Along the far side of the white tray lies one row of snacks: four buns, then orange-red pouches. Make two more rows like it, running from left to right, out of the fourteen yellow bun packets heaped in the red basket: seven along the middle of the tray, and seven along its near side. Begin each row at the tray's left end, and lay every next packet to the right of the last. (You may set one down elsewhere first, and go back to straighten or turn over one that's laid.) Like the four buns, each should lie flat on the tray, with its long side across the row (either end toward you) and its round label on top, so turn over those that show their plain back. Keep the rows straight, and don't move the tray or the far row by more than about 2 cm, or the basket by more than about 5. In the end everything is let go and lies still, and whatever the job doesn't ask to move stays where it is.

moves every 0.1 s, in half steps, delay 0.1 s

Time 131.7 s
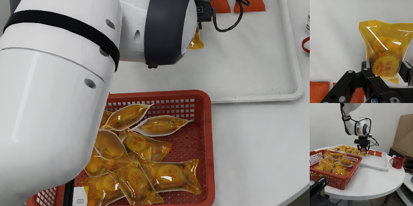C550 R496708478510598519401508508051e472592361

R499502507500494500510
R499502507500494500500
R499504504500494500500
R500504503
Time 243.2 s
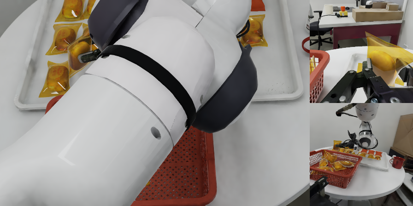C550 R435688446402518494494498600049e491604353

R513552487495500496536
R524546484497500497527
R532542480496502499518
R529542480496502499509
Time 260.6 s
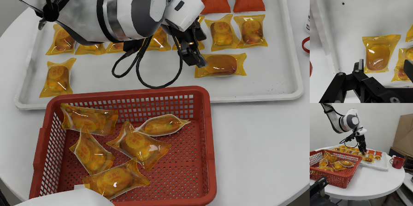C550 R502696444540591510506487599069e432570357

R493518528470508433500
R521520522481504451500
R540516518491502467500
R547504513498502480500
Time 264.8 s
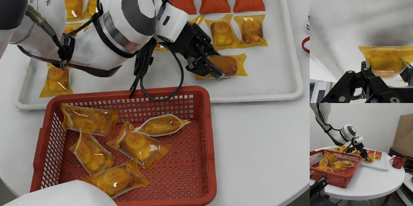C550 R513710445566575494507502600049e427596360

R504506511503496497460
R504506508503496497460e506504502
R502504507e506502502
R501504506
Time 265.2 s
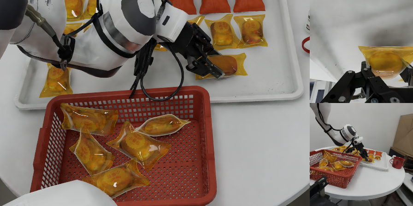C550 R513710445566575495506502600049e427596360

R502504504
R500502503
R498492499
R497484495
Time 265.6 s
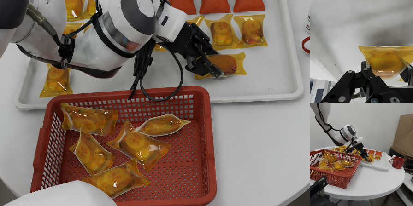C550 R513709445567574495505502600049e427596360

R493454499
R488426505
R488434505
R492450501
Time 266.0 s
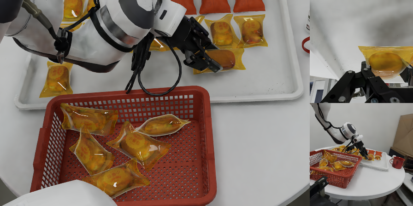C550 R512704447566575496505500600049e426592360

R498474490
R504490485
R506498487495500496490
R506498489495498496490
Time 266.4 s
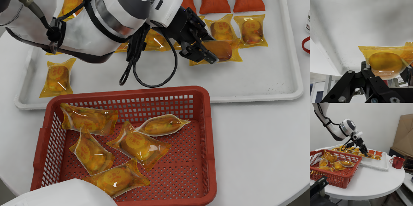C550 R511700447565576497506499600049e425588359

R504496495
R504494498
R504496501
hold
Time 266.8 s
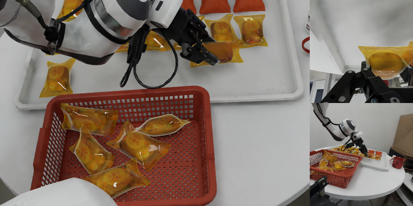C550 R511700446566575496505501600049e424588359

R503502503
R503504503
R500506503
R500506503
R500504503
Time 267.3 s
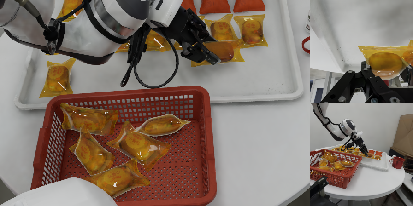C550 R511699446567574496505501600049e424588359

R499502504
R498502506
R498502506
R498502506
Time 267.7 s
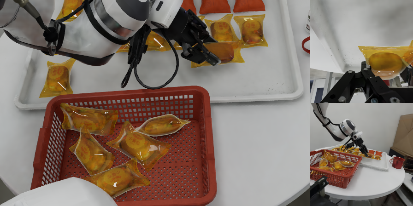C550 R511700445567574496505501600049e424588359

R501500506
R502500504
hold
hold
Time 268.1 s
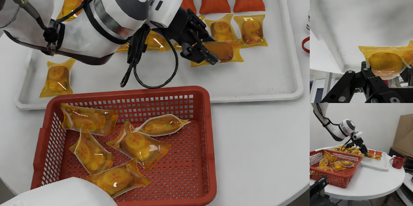C550 R511700446567574496505501600049e424588359

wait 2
R480484499500500516490
R459466500498500530490
R426452498498500556490
R394444493497500578490
R374442486494500594490
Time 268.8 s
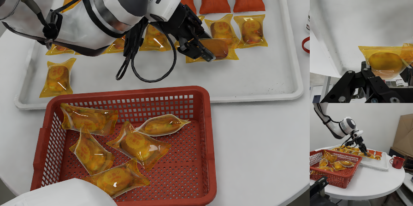C550 R507698448558581496504502600049e427583359

R362440481497500601490
R356446482498498602490
R352454481499498601490
R353466479499496598490
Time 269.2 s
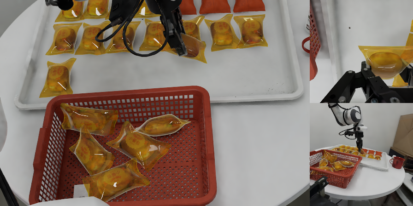C550 R490693448514599494503505600049e443567358

R355476481499496595490
R358480486500496594490
R363482493501496592490
R366482495503498591490
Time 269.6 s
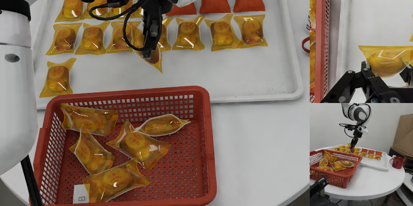C550 R469691445465594494498506600049e458562356

R371486499501498589490
R374494502501498589490
R377498504500500591490
R386514506499500585490
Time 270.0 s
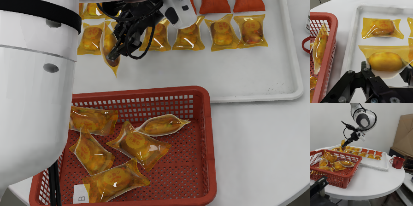C550 R449688444427568494494503600049e470569357

R393528507500500581490
R428552508499500554490
R458568510497500531490
R481560510497500513490
